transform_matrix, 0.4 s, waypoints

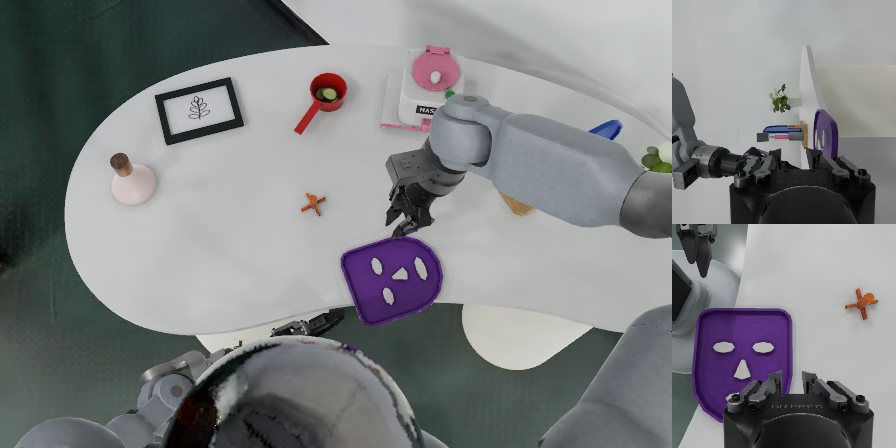R 453 -98 53, -10 28 -96, 93 36 1, 24. L 291 -12 65, 49 -87 0, 0 0 -100, 31. Camera 2 -20 1143, 39 2 -92, 4 -100 0
right matrix: -0.348 0.932 -0.100 0.453 0.890 0.362 0.277 -0.098 0.294 0.007 -0.956 0.053; gripper: 0.024
left matrix: -0.871 -0.003 0.491 0.291 -0.491 0.000 -0.871 -0.012 0.003 -1.000 -0.002 0.065; gripper: 0.031

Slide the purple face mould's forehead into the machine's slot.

right matrix: -0.346 0.932 -0.109 0.449 0.892 0.363 0.270 -0.086 0.291 -0.004 -0.957 0.015
left matrix: -0.871 -0.004 0.491 0.291 -0.491 -0.001 -0.871 -0.011 0.004 -1.000 -0.002 0.065; gripper: 0.032
